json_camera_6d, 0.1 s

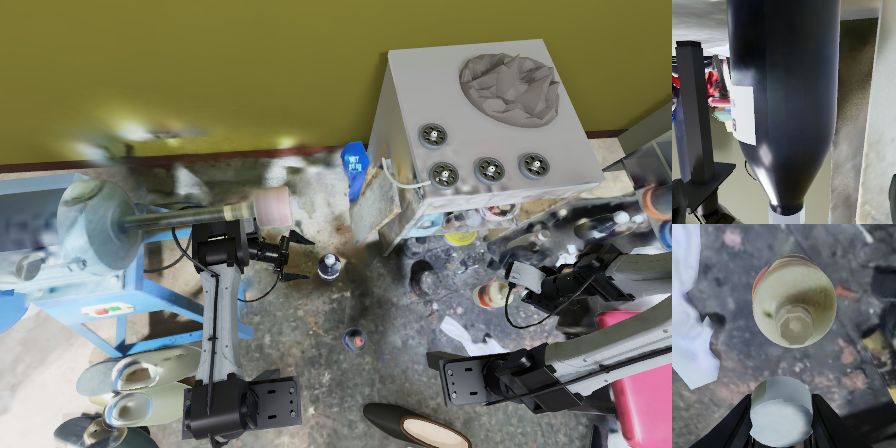R 496 184 797, -4 36 93, 46 -82 34, 28. L -83 105 894, 96 21 19, 14 -93 33, 97. Camera 1006, 3 -32 -95
{"right": {"position": [0.496, 0.184, 0.797], "rotation": [-0.886, -0.445, 0.130, 0.462, -0.821, 0.336], "gripper": 0.028}, "left": {"position": [-0.083, 0.105, 0.894], "rotation": [-0.251, 0.286, 0.925, 0.140, -0.934, 0.327], "gripper": 0.097}}

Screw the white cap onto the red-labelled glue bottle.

{"right": {"position": [0.490, 0.179, 0.803], "rotation": [-0.892, -0.439, 0.106, 0.448, -0.835, 0.320], "gripper": 0.000}, "left": {"position": [-0.083, 0.105, 0.894], "rotation": [-0.251, 0.285, 0.925, 0.140, -0.935, 0.326], "gripper": 0.098}}
